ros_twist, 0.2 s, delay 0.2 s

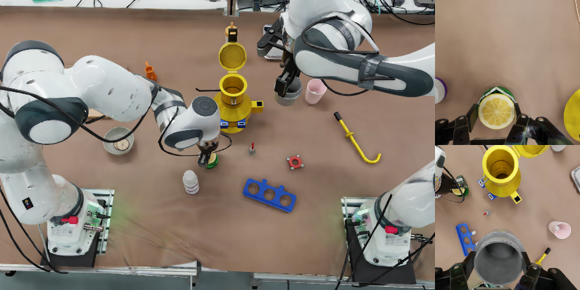R 300 -171 364, 0 -1 -100, 83 -56 1, 70. L 212 72 43, 1 2 -100, 97 -25 0, 56. Camera -285 17 1158, 44 2 -90, 3 -100 -1

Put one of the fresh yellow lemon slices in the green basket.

right_twist: {linear: {x: 0.000, y: 0.000, z: 0.000}, angular: {x: 0.00, y: 0.00, z: 0.00}}
right_gripper: {position: 0.030}
left_twist: {linear: {x: 0.000, y: 0.000, z: 0.000}, angular: {x: 0.00, y: 0.00, z: 0.00}}
left_gripper: {position: 0.045}
